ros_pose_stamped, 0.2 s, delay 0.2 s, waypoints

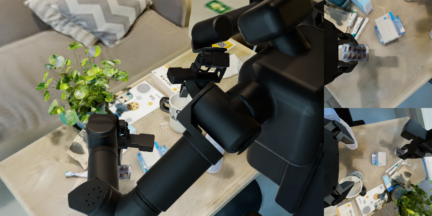R 303 5 181, 13 31 -94, 93 -37 0, 107. L 344 288 76, 0 1 -100, -71 70 0, 54. Camera -334 710 1164, 51 -47 -71, -68 -73 0
right_pose: {position: {x: 0.3031, y: 0.0050, z: 0.1810}, orientation: {x: -0.815, y: -0.554, z: -0.143, w: 0.096}}
right_gripper: {position: 0.1066}
left_pose: {position: {x: 0.3441, y: 0.2878, z: 0.0759}, orientation: {x: -0.384, y: 0.923, z: 0.003, w: 0.004}}
left_gripper: {position: 0.0539}

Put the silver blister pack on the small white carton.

right_pose: {position: {x: 0.3025, y: 0.0056, z: 0.1804}, orientation: {x: -0.814, y: -0.555, z: -0.142, w: 0.095}}
left_pose: {position: {x: 0.3384, y: 0.2390, z: 0.0840}, orientation: {x: -0.461, y: 0.887, z: -0.003, w: 0.004}}
left_gripper: {position: 0.0469}
